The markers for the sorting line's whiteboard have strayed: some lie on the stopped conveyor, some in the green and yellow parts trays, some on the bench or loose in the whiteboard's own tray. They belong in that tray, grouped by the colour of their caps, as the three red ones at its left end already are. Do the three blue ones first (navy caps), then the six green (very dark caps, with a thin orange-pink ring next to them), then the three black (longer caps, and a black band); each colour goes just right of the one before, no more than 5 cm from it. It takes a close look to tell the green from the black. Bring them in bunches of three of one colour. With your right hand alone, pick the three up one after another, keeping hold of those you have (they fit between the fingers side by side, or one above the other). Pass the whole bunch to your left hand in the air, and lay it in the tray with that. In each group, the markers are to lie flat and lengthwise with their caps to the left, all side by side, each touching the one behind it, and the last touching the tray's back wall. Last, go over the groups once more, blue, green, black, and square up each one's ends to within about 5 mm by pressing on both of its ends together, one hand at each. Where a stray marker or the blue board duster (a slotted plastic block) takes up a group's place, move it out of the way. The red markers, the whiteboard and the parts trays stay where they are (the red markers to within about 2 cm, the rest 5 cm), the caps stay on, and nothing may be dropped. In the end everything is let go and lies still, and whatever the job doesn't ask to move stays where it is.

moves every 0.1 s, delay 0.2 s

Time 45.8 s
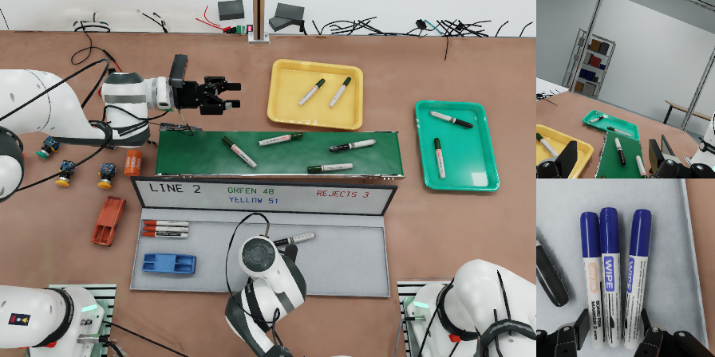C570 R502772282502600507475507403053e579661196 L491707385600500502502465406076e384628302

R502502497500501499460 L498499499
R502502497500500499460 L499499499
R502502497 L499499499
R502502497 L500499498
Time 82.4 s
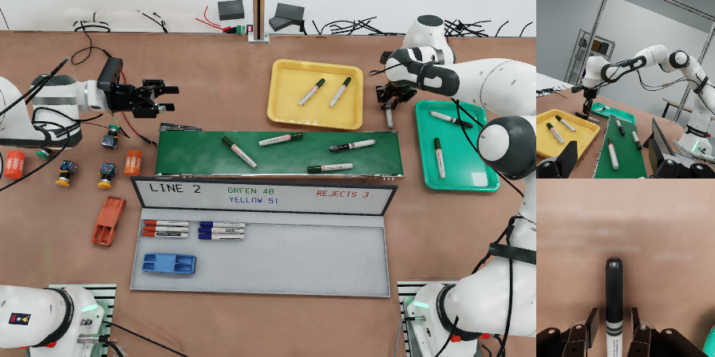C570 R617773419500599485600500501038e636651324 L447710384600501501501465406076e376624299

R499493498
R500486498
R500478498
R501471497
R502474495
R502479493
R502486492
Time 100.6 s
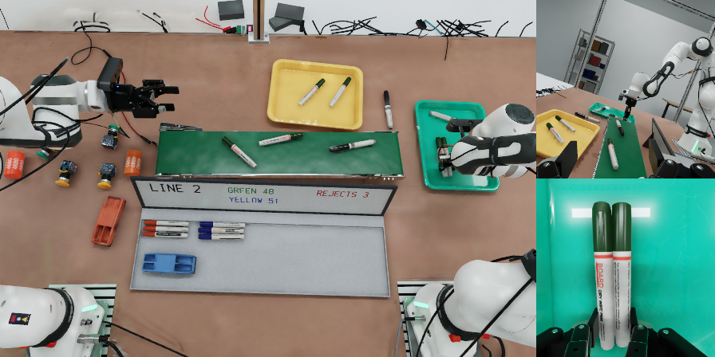C570 R660773360499600500600501499034e650616288 L447709383600500501501465406076e376624299

R470437496500507499490
R459436496500510499490
R442437495500515499490
R430439495500518500490
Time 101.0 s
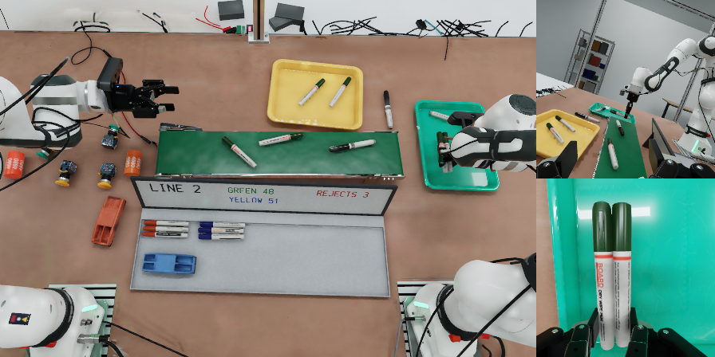C570 R654762360499600499600501494034e644611281 L447709383600500501501465406076e376624299

R423454495501520500490
R422468496501521500490
R422481496500521500490
R423489497500522501490
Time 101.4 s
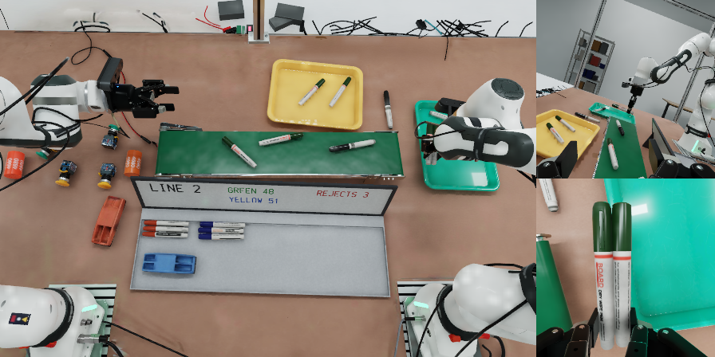C570 R633748360500600500597500477034e634607270 L447709383600500501501465406076e376624299

R423491499499522501490
R422490503499522502490
R420490507499521502490
R419491510499521502490
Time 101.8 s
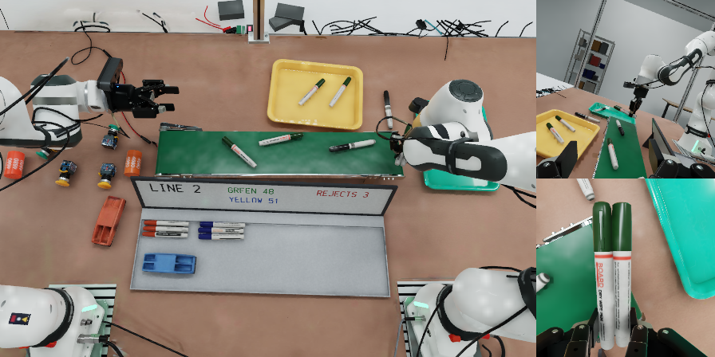C570 R609746358501600501590499456034e629607267 L447709383600500501501465406076e376624299

R418493512498521502490
R417495513498521502490
R416497514497521502490
R415497514497521502490
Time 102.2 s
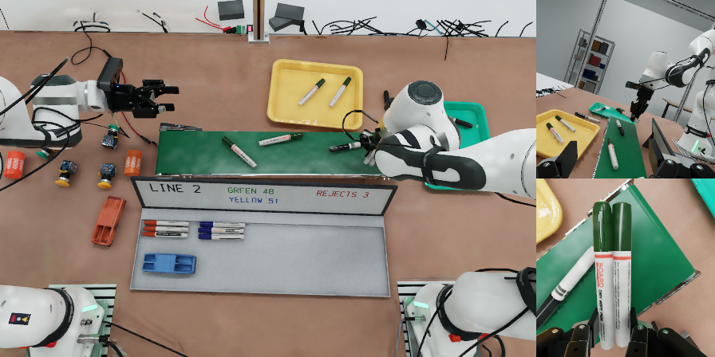C570 R585744357501600503578501437034e626607270 L447709383600500501501465406076e376624299

R415497514497521502490
R415497514497521502490
R415497515497521502490
R416497516497521502490
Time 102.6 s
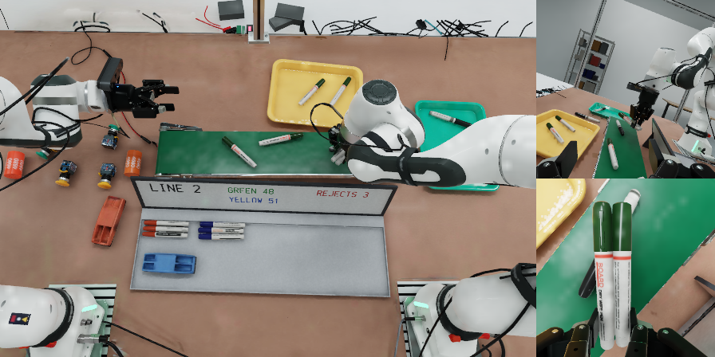C570 R561744357501600503562502422034e624611280 L447709383600500501501465406076e376624299

R417497517497521501490
R417497518497521501490
R425497518497519500490
R433497519497517500490
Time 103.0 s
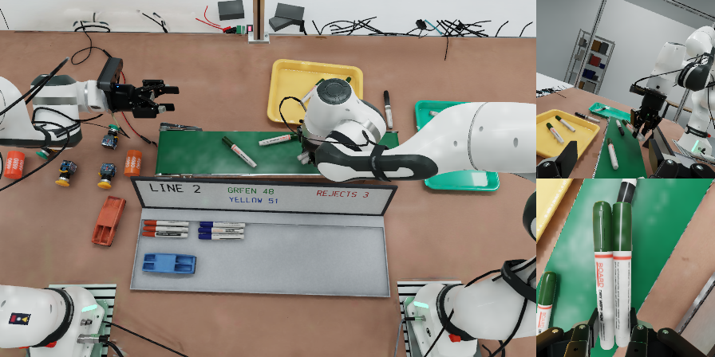C570 R536743356500600503544502410034e617617290 L447709383600500501501465406076e376624299

R448497519498514500490
R460497519498511499490
R477496518499508499490
R488495517499505499490
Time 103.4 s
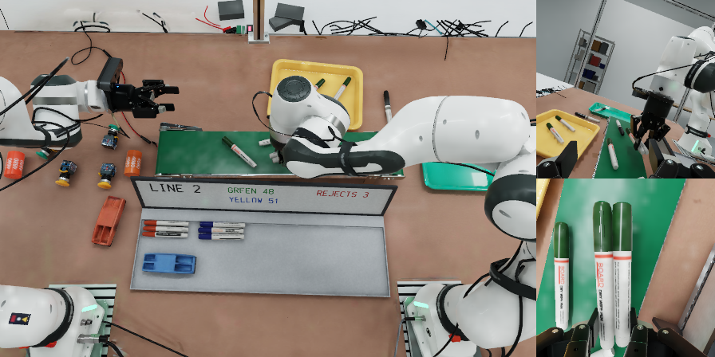C570 R516744356499600501529501404034e609624297 L447709383600500501501465406076e376624299

R496494515
R499493514
R500493513
R499493512
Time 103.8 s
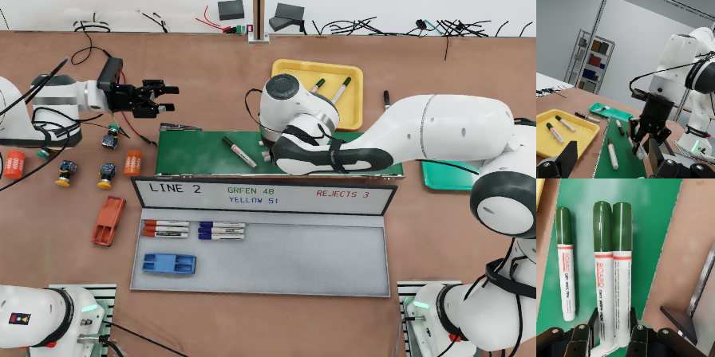C570 R512744358499600501524501403034e605627299 L447709383600500501501465406076e376624299

R499494511
R498497508
R499500504
hold
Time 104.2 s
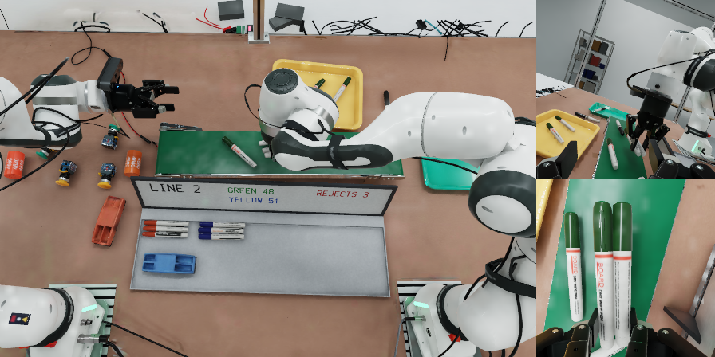C570 R512742360500600501523500403034e605628300 L447709383600500501501465406076e376624299

hold
hold
R500498499
R500498499
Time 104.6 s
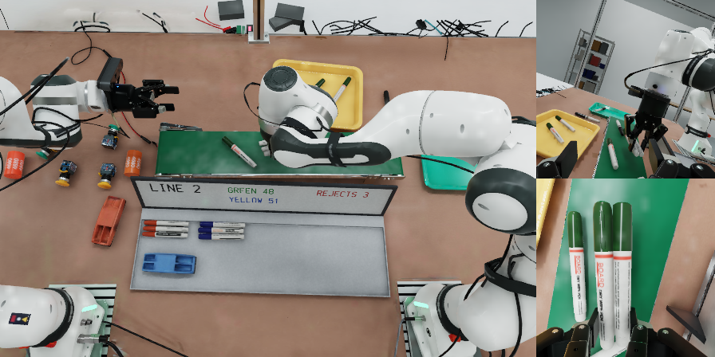C570 R512743361500600500523500403033e605629301 L447709383600500501501465406076e376624299

R500498499
R501498499
R501498499
R501498499
R501498499
R501509503
R501521507
R501529509
R500536510
R497534509
R496528507
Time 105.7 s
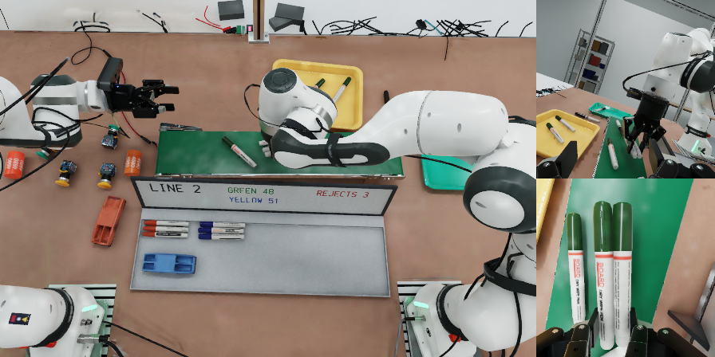C570 R513746362501600500524500403033e604630302 L447709383600500501501465406076e376624299

R495519506
R494512505
R494508505
R495506505
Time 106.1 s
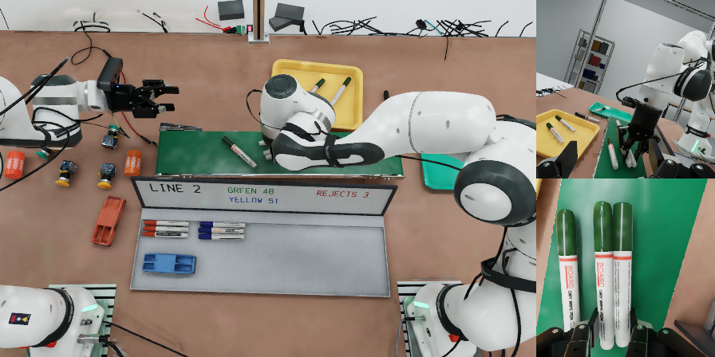C570 R513753362501600499524499403033e604633304 L447709383600500501501465406076e376624299

R495506505
R495506505
R495506504
R495506503
R496505502
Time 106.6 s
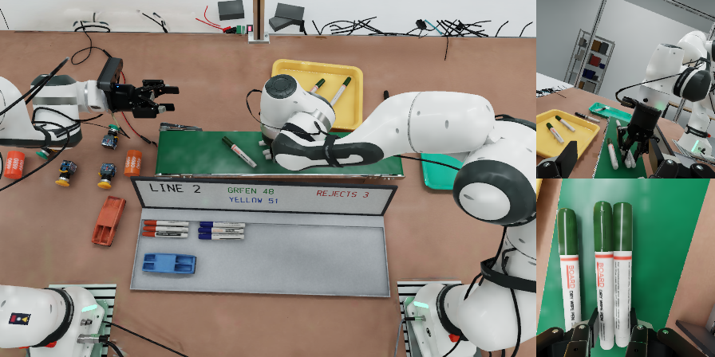C570 R513754363501600500524499403033e603634305 L447709383600500501501465406076e376624299

R498503501
R499500501
hold
R501498500
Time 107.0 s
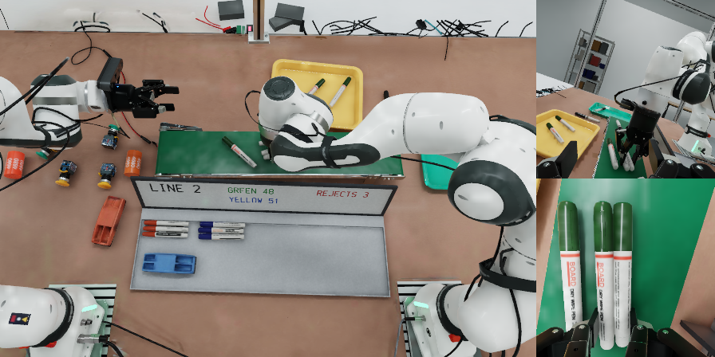C570 R512755364500600500524500403033e602635305 L447709383600500501501465406076e376624299

hold
hold
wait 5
R502495499500499500514 L512499500
R502490499500499500507 L525497500
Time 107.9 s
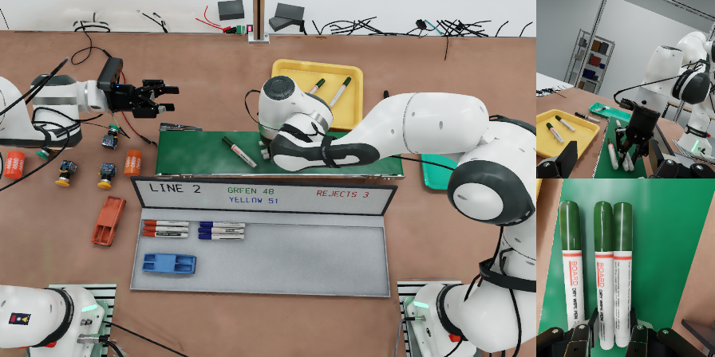C570 R512755364500600500523500403033e602635305 L447709383600500501501465406076e376624299

R502480499500499500507 L545496501
R502470499 L560495505
R499470508499499500540 L570494507
R496475516498499499540 L574495507
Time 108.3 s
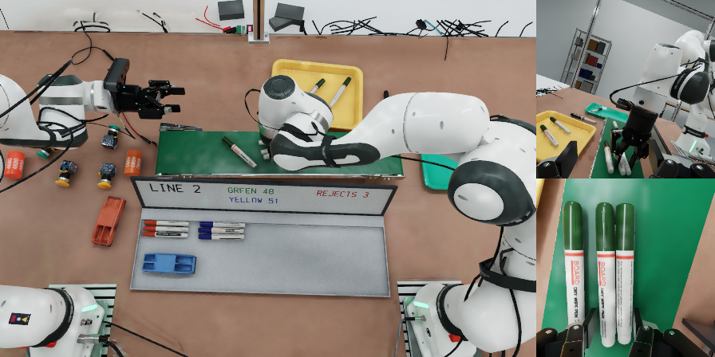C570 R511754365500600501523501403041e602635305 L454709382600500499499466406076e377624299

R496487513498499500540 L574496508499497500500
R496498507497498500535 L572497510499497500500
R496520501497498501522 L562498511499497499500
R497538498496497501509 L554499511499497499500
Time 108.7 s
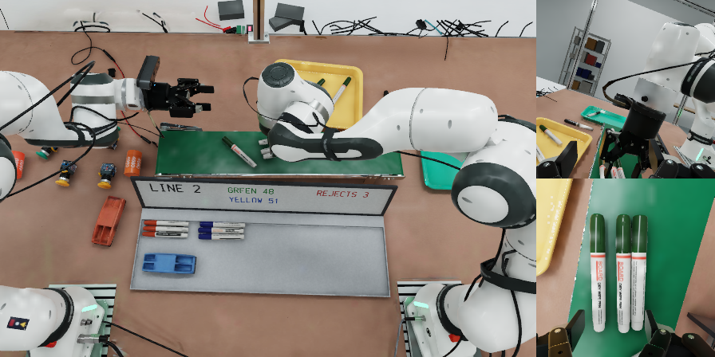C570 R511746369501600503522503402073e602634304 L475706382600501499499466406076e383624298

R496535498497497501500 L534501511499497499500
R495525500498497501500 L519503511499497500500
R495513500499497501500 L508503510499497500500
R496503501500497501500 L504502509499497500500
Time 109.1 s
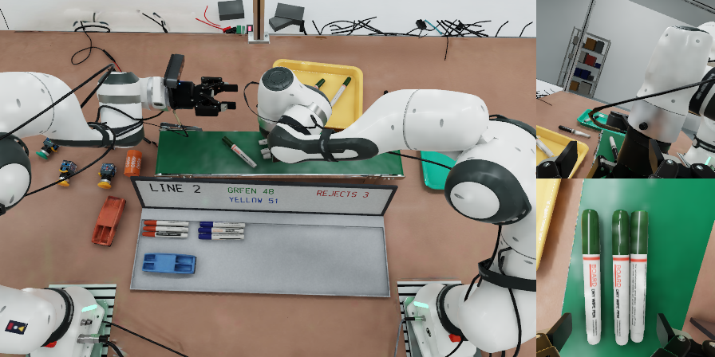C570 R512754368501600501521500402088e602636306 L490705383600500498499466406076e388626299

R496499502500497501500 L504502508499497500500
R496500502500497501500 L504502508499497500500
R497500502500497501460 L504502506
R497500502500497501460 L504502504
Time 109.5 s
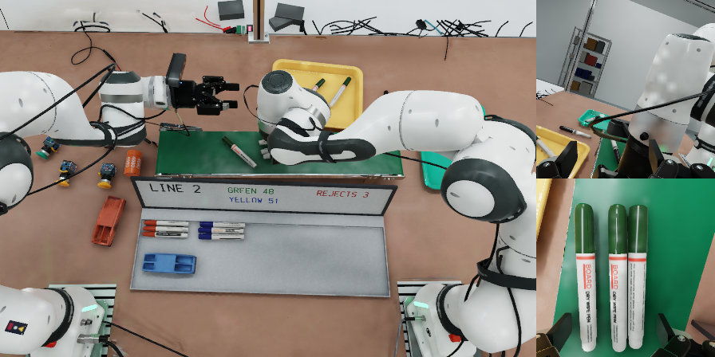C570 R511756368501600500521500402088e601637307 L490705384600500499500466406076e388627300

R497500502500497501460 L503502501
R497500501500497501460 L502501501
R498501501500498500460
R499501500500499500460
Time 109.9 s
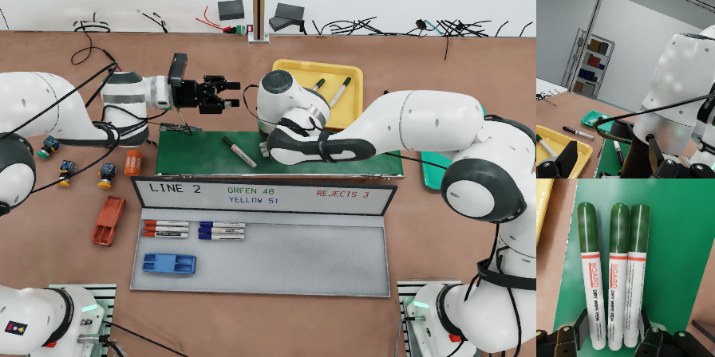C570 R511755368500600500523500403053e601637307 L491706385600500501501465406076e389627300

R499501500500500500460
R499501500499500500460
hold
hold
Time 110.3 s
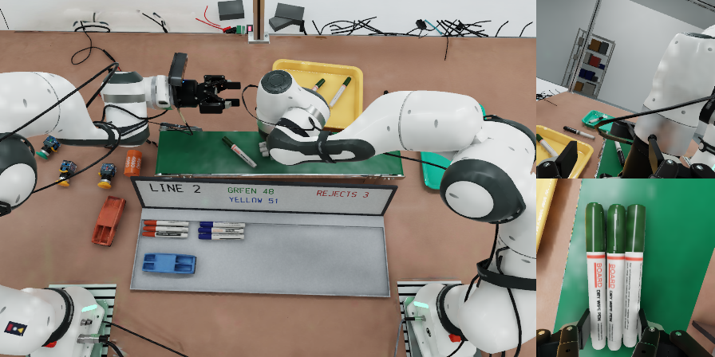C570 R511755368501600501524501403051e601638306 L491706386600500501501465406076e389627300

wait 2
R500490499
R500479498
R505471495499501500490
R511464490500503500490
R521459482500505500490
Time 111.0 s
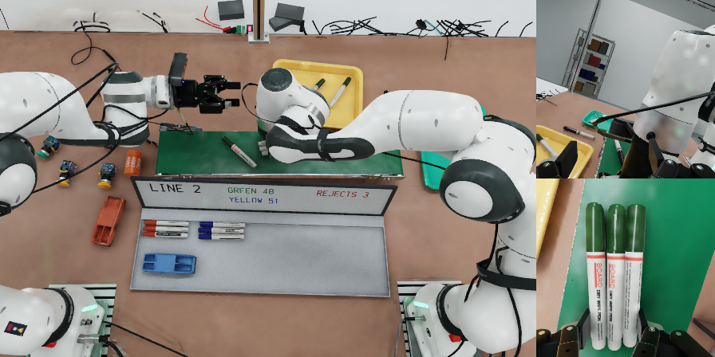C570 R510754369500600500524500403051e601637306 L491706386600500501501465406076e389627300

R532457474500506501490
R544457466500509503490
R554459460500511506490
R555461461500513510490
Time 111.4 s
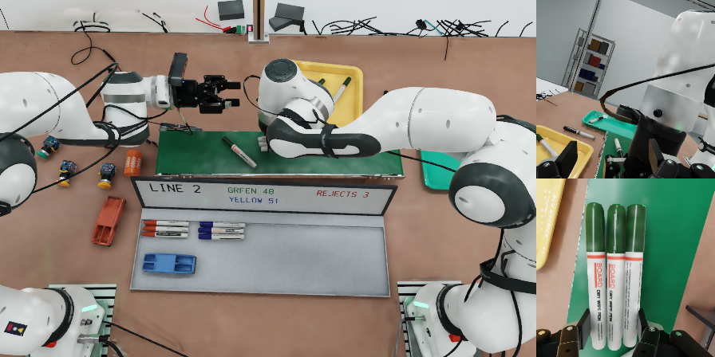C570 R510745368497600499520500402051e603632303 L491706386600501501501465406076e389627300

R556464463501513512490
R551466471501513516490
R545468477501513518490
R537475485501511517490
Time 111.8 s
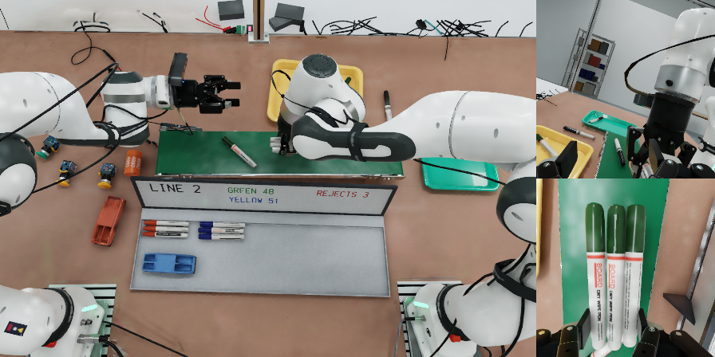C570 R519734361483598497508498400051e613620293 L491706386600500501501465406076e389627300

R530481491501509514490
R522485494501508513490
R516487496501507513490
R512488500500507513490
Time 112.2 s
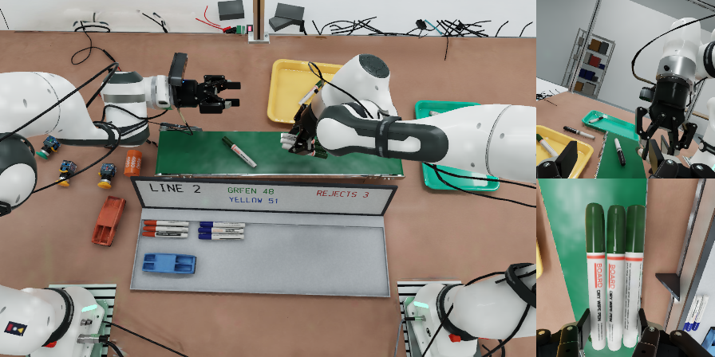C570 R524725359461592496498495400051e620612282 L491706386600500501501465406076e389627300

R510488503500507514490
R508487506499507515490
R507487507499507515490
R499482517497508524490
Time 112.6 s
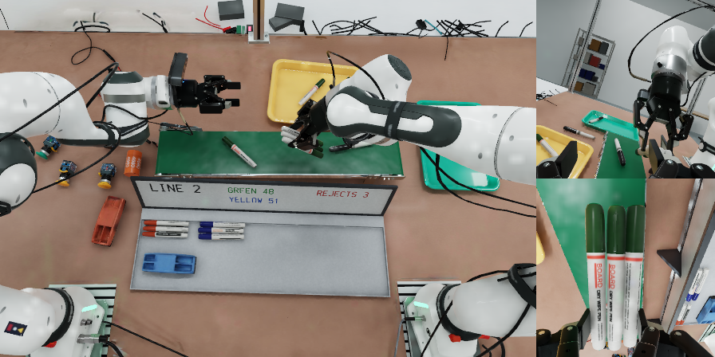C570 R523721362444583497494492401051e622611280 L491706386600500501501465406076e389627300

R489477526494508532490
R478474538491507542490
R468472550489506548490
R464473555489505549490
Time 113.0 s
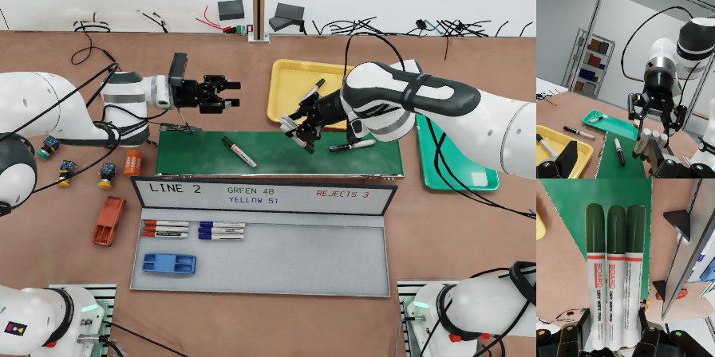C570 R520714367424564499489486402051e624612283 L491706386600500501501465406076e389627300

R464475555489503547490
R469475545491502539490
R474472536493501532490
R482476521495501520490
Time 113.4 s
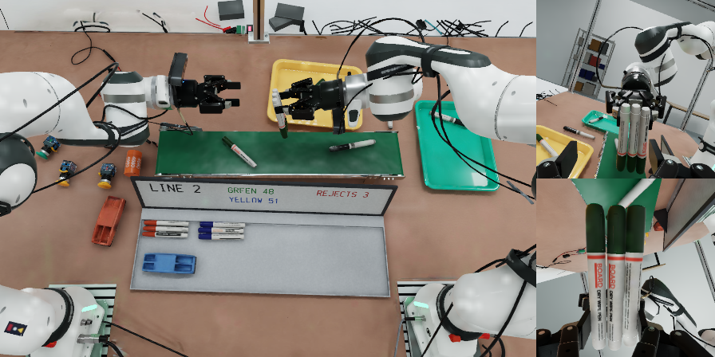C570 R511705381403523499495472404051e630622300 L491706386600500501501465406076e389627300

R489480509497500511490
R494485500498500505490
R498488495
R499491493
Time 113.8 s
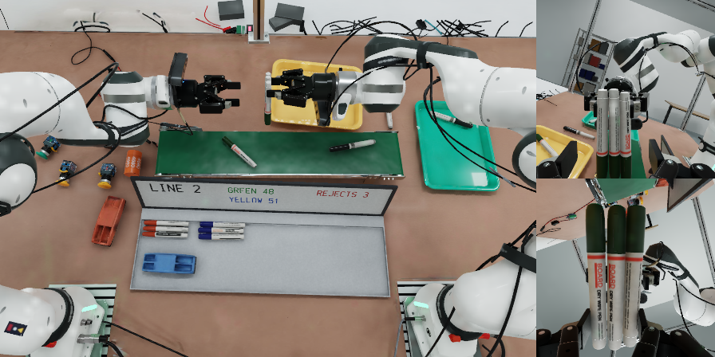C570 R506701390400502499500467406051e632633312 L491706386600500501501465406076e389627300

R500493493
R502496493
R503499494
R503502494
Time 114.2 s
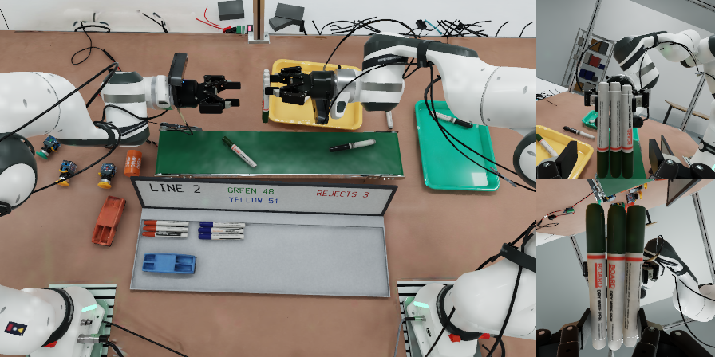C570 R504699390400500499501467406051e633633312 L491706386600500501501465406076e389627300

R502503495
R501502496
R500500498
hold
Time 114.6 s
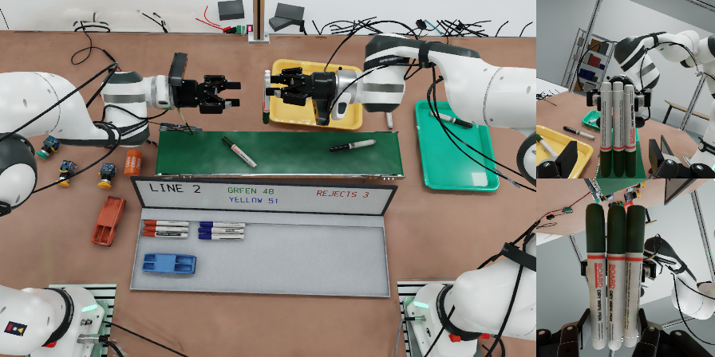C570 R505699389400499499501466406051e634633312 L491706385600500501501465406076e389627300

hold
hold
hold
hold
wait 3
